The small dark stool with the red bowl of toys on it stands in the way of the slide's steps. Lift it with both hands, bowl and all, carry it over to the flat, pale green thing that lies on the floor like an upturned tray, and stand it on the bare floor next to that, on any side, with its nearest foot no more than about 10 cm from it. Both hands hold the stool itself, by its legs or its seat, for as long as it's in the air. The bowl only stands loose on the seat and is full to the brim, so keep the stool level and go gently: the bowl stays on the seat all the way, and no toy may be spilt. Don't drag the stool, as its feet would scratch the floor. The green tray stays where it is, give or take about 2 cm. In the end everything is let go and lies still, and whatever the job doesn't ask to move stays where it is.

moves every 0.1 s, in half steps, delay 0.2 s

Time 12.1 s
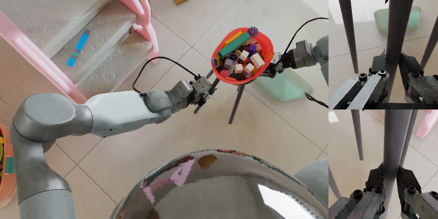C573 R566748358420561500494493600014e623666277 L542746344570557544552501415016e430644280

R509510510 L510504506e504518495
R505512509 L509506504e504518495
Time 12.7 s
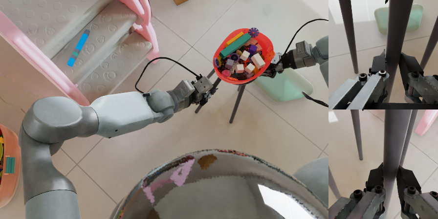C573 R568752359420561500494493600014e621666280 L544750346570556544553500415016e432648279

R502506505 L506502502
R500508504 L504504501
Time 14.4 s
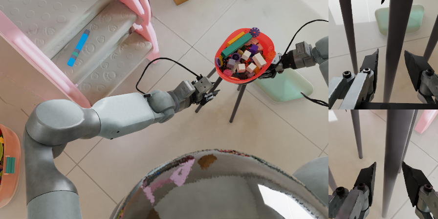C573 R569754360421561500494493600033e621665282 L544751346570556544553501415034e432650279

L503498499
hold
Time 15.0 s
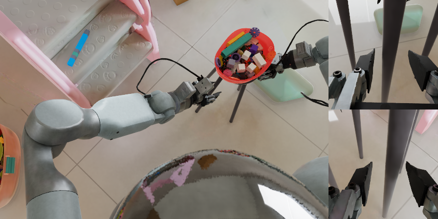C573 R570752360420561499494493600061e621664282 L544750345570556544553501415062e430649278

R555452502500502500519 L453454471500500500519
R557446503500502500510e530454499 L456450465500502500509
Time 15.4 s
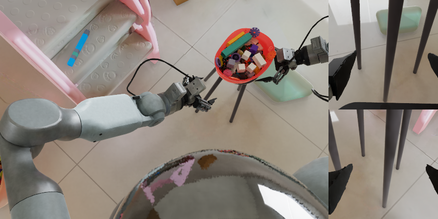C573 R578744360420560500494493600090e625659281 L536742341570556545553501415091e421642277

R519474497 L483476483
R505492498 L492494493
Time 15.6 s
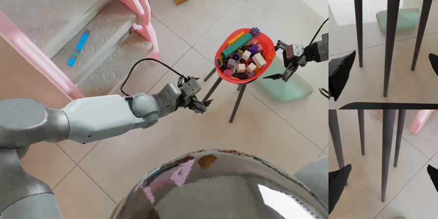C573 R584738361420560500494493600092e628654281 L532736338571555544552501415092e416637275

L499502497
L498504499
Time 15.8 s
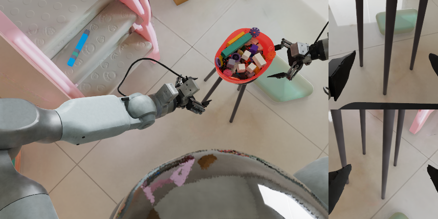C573 R585737361421561500494492600092e629653281 L531735338571555544552501415092e415636275

hold
hold
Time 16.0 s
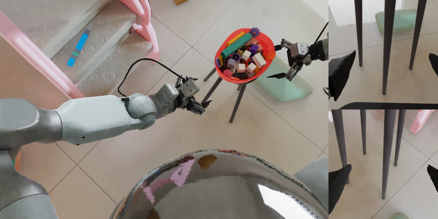C573 R585737360420561500494493600092e629653281 L531735337571556544552501415092e415636275

hold
hold
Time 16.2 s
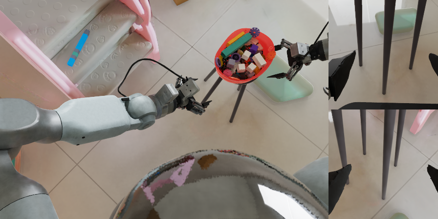C573 R585737360420561500494493600092e629653281 L531735337571556544552501415092e415636275

hold
hold
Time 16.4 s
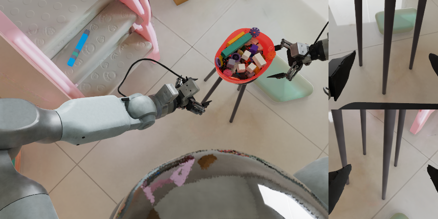C573 R585737360420561500494493600092e629653281 L531735337571556544552501415092e415636275

hold
hold
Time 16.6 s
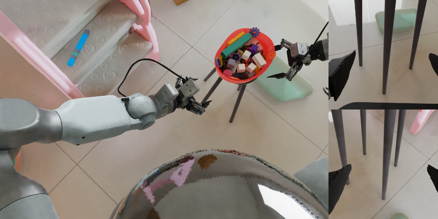C573 R585737360420561500494493600092e629653281 L531736337571556544552501415092e415636275

hold
hold
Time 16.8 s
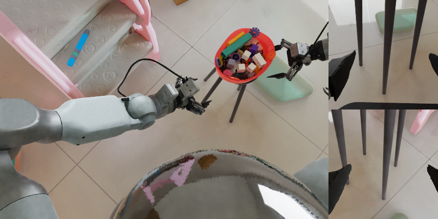C573 R585737360420561500494493600092e629653281 L531736337571556544552501415092e415636275

hold
hold
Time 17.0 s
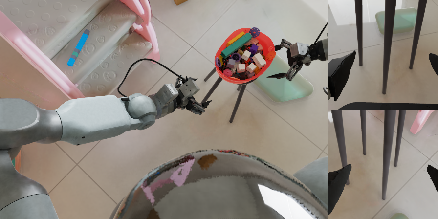C573 R585737360420561500494493600092e629653281 L531736337571556544552501415092e415636275

done
